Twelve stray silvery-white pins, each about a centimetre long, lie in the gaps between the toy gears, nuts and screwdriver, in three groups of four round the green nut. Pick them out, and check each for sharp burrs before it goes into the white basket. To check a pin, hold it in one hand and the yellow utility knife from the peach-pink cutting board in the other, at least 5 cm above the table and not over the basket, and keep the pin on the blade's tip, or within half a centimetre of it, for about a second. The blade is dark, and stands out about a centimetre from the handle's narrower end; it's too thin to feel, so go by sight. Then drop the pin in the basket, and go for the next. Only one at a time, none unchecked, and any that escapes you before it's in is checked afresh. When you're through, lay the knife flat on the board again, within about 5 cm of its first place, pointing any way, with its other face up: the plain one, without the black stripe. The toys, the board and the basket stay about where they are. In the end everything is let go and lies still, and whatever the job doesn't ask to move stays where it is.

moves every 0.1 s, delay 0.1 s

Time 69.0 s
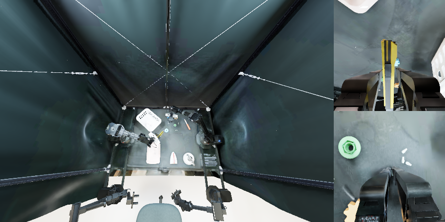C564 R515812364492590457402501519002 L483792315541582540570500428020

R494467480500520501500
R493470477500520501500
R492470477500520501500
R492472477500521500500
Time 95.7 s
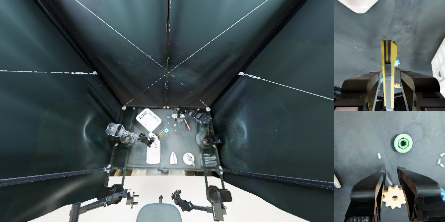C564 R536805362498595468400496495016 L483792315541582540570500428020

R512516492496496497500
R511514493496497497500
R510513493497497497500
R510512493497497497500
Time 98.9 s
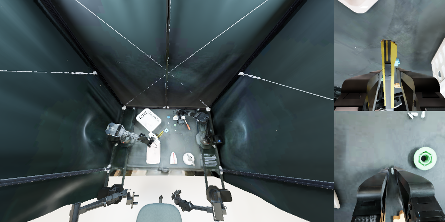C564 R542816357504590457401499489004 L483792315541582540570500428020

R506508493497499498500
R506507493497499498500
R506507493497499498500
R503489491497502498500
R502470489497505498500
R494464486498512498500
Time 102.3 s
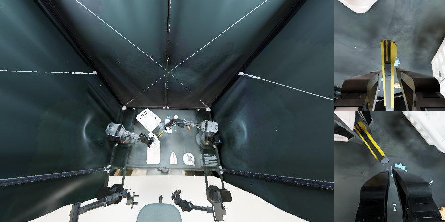C564 R495778327456590494483499599001 L483792315541582540570500428020

R491502495
R491503495
R494503496
R496501497
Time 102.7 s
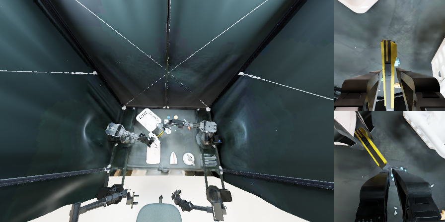C564 R492778326457590494483499598001 L483792315541582540570500428020

R498501498
R499501498
R499502498
R499502498
R499502498
R499501498
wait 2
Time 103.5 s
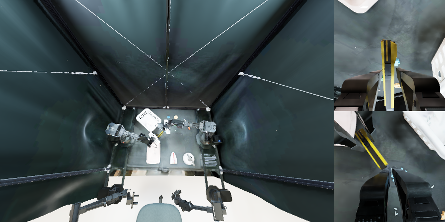C564 R492778326457590494483499599001 L483792315541582540570500428020

hold
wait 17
R490496511500504502500
R480492522500508504500
R482493523500508504500
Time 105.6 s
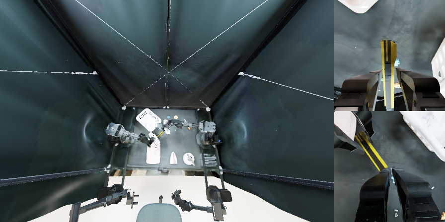C564 R489778326456589494485499599001 L483792315541582540570500428020

R479499527500508503500
R473502529500508504500
R470504529500509504500
R469504531501509504500
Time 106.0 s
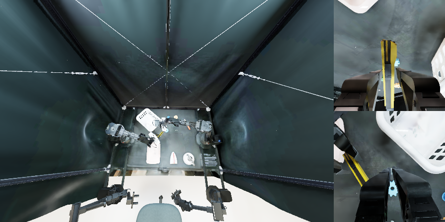C564 R481777334452588498494499600001 L483792315541582540570500428020

R469505532501509504500
R469504532501508505500
R470505533501508505500
R470506534500508505500
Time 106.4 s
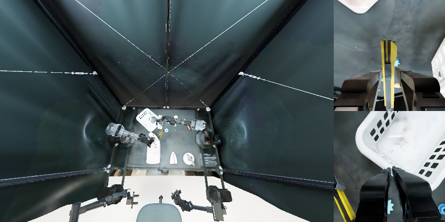C564 R469780343448585503504499600001 L483792315541582540570500428020

R471506532500508504500
R474511531501506503500
R475515530501505503500
R478518527500504502500
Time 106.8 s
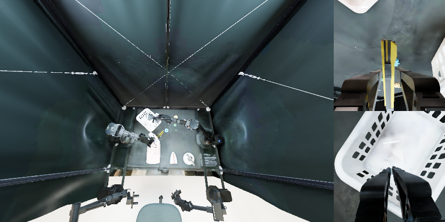C564 R459785352445583507511499599001 L483792315541582540570500428020

R487509520500503502516
R496500513501502501516
R500494508501501501511
R501494506
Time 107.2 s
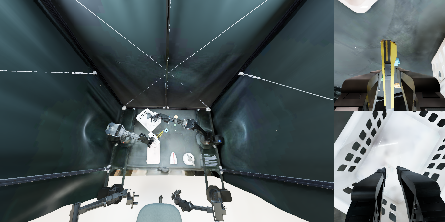C564 R454790356445583508513499599015 L483792315541582540570500428020

R500495505
R501494505
R501494506
R516479507501493499500
R530465508502485497500
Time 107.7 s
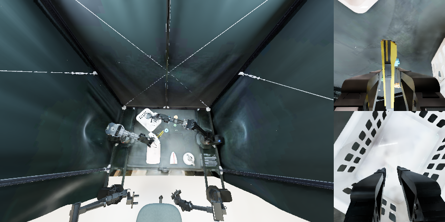C564 R454790356445583507512499599016 L483792315541582540570500428020

R540461512502483496500
R543461514502484497500
R538473509502487498500
R538481506501487498500
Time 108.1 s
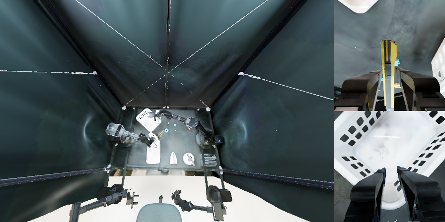C564 R466782358450587499490496599016 L483792315541582540570500428020

R542486505501486497500
R542488506501487497500
R544492508502487497500
R544496507502486497500
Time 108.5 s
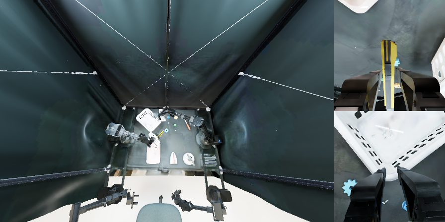C564 R479780360456589492472495596016 L483792315541582540570500428020

R540497505501487497500
R537505506501487497500
R536514504501486496500
R533516505501487497500
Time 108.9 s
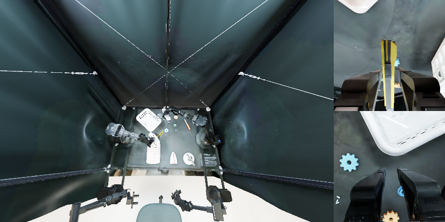C564 R492783361462592486455495589016 L483792315541582540570500428020

R531519504501487497500
R531522504501487497500
R529523504501487497500
R528526503501487496500
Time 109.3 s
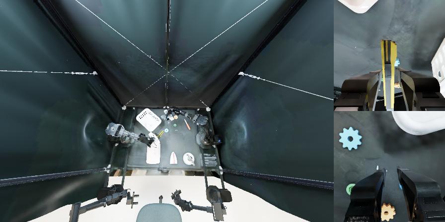C564 R501792362470594482439496579016 L483792315541582540570500428020

R526528501501487496500
R524529501500488496500
R518522501500492497500
R513521499498495498500
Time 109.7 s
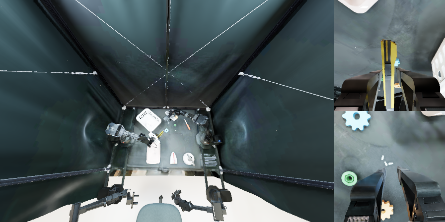C564 R508800363476595480427496568016 L483792315541582540570500428020

R509519497497496499500
R508519496497497500500
R507516496497498500500
R506513497497499500500
